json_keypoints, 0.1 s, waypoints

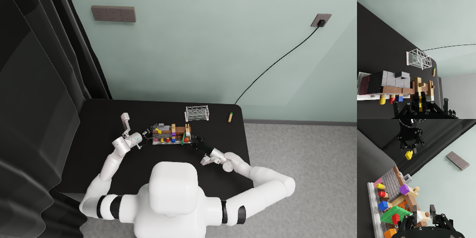R 435 -105 183, 53 85 8, 46 -37 81, 25. L 475 122 235, 72 -53 -44, 6 -59 81, 4. Camera -137 -11 1309, 53 0 -85, 3 -100 3
{"right": {"points": [372.2, -206.4, 172.9, 425.1, -96.7, 164.9, 445.7, -113.1, 201.0]}, "left": {"points": [388.6, 185.9, 287.9, 475.8, 114.9, 244.5, 474.4, 129.0, 225.2]}}

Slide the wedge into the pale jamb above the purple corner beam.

{"right": {"points": [379.3, -199.5, 175.7, 427.2, -87.3, 169.3, 445.5, -102.0, 207.8]}, "left": {"points": [383.9, 162.4, 294.6, 470.6, 90.9, 251.4, 469.5, 102.3, 234.9]}}
